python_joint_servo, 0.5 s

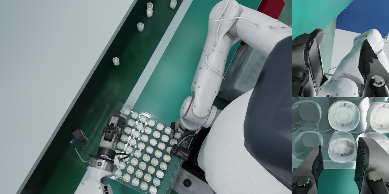R joints -27 -62 -17 -121 -44 7 63, 151 29 50, -3 34 -94, 100 9 0, 34. L joints 11 -21 11 -110 -70 -12 -28, 381 86 275, 25 -94 -24, 15 -21 97, 33. Camera 266 103 1011, 9 -16 -98, -88 -48 0
right.servo_j([-0.466, -1.074, -0.293, -2.112, -0.765, 0.125, 1.097])
right.gripper.move(0.034)
left.servo_j([0.187, -0.374, 0.195, -1.916, -1.220, -0.214, -0.489])
left.gripper.move(0.033)

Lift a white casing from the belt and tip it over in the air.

right.servo_j([-0.371, -0.801, -0.171, -2.209, -0.625, 0.092, 1.079])
right.gripper.move(0.033)
